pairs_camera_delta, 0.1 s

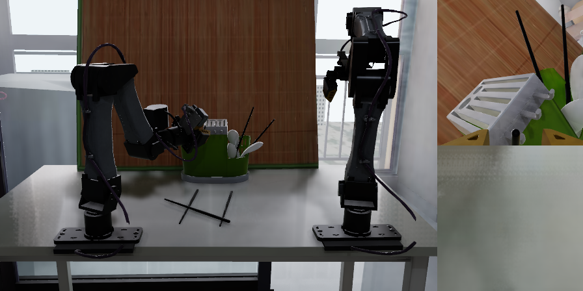R 372 -136 1234, -3 75 66, 100 1 2, 93. L -46 -51 1317, 72 -23 65, 59 71 -40, 27. Camera 483, 0 -97 -26

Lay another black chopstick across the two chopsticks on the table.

R: position x=+0 y=+0 z=+0 | L: position x=+0 y=+1 z=+1 rotation rx=-0.3 ry=-0.2 rz=+0.1 grip=+1
